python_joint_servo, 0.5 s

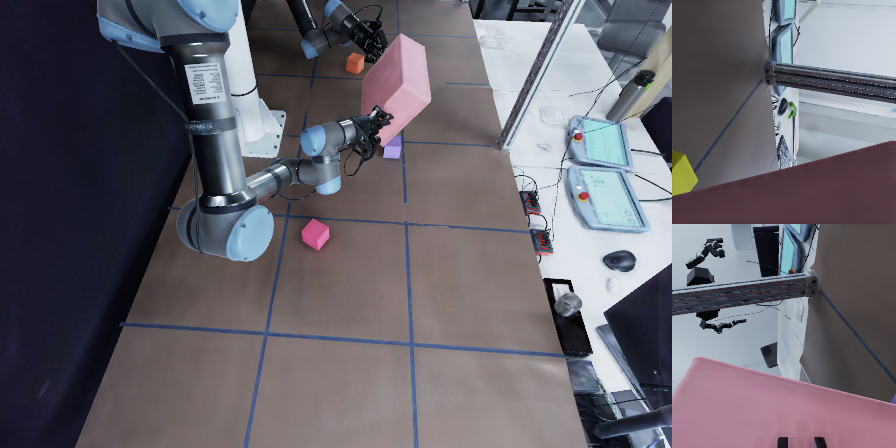R joints 27 -76 92 1 70 126, 514 -162 230, 71 66 -25, -31 -3 -95, 20. L joints -29 -105 -91 -183 -70 -126, 518 175 232, 70 -67 -25, 31 -3 95, 20. Camera 412 -1133 1017, -4 58 -82, 100 7 0
right.servo_j([0.479, -1.325, 1.605, 0.012, 1.214, 2.205])
right.gripper.move(0.020)
left.servo_j([-0.501, -1.839, -1.581, -3.195, -1.229, -2.202])
left.gripper.move(0.020)

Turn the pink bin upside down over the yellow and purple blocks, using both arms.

right.servo_j([0.574, -1.297, 1.631, -0.238, 1.484, 2.502])
left.servo_j([-0.591, -1.869, -1.601, -2.947, -1.495, -2.493])
